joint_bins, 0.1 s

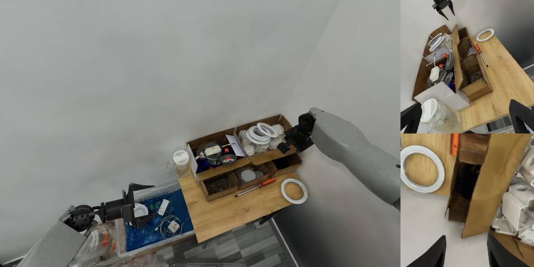R joints -32 -44 49 74 43 9 76, 598 -358 240, 2 -9 -100, 86 51 -2, 43. L joints -29 45 -5 -106 1 -31 42, 348 215 317, 33 -89 -31, -87 -15 -47, 89. Torso joints -30. Base. Camera 158 57 998, 56 0 -83, 0 -100 0

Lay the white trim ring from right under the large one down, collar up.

125 130 128 124 127 135 128 124 128 128 128 128 128 128 128 252 128 128 128 128
